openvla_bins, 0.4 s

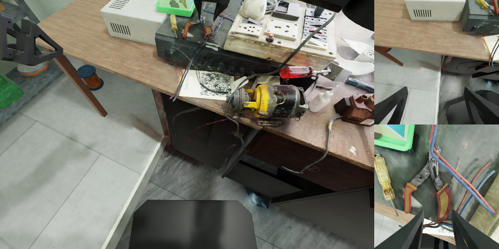R 57 -307 466, -6 28 96, 100 8 4, 39. L -292 -155 329, 21 -19 96, 95 27 -16, 79. Base. Camera 410, 0 -49 -87

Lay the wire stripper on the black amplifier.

116 140 85 172 124 106 101 128 128 128 128 128 128 203 128 128 128
